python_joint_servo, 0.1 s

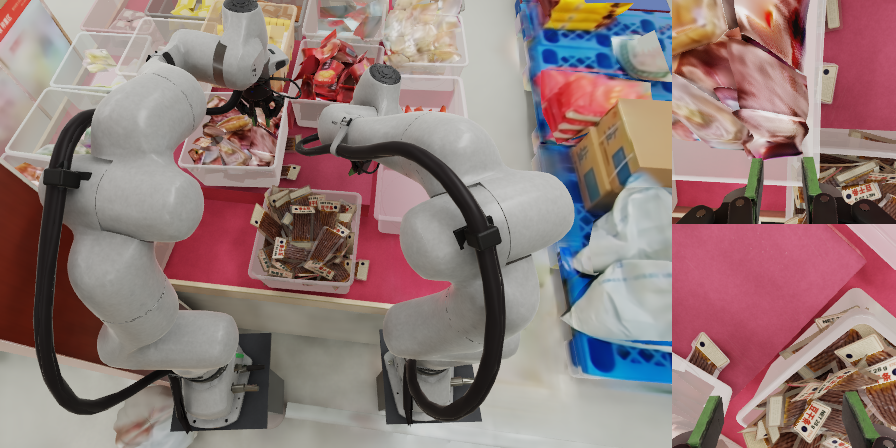R joints -3 -1 20 -134 19 139 65, 505 -86 271, 8 23 -97, -85 -49 -19, 84. L joints -2 11 -12 -104 6 115 -9, 597 139 339, 1 5 -100, -9 -99 -5, 32. Camera -158 -46 1181, 45 -1 -89, -3 -100 0
right.servo_j([-0.050, -0.026, 0.341, -2.333, 0.325, 2.429, 1.127])
right.gripper.move(0.084)
left.servo_j([-0.032, 0.200, -0.216, -1.818, 0.108, 2.006, -0.165])
left.gripper.move(0.032)

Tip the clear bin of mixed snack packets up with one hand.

right.servo_j([-0.016, 0.312, 0.365, -2.065, 0.409, 2.457, 1.390])
left.servo_j([-0.108, 0.589, -0.209, -1.330, 0.168, 1.775, -0.208])
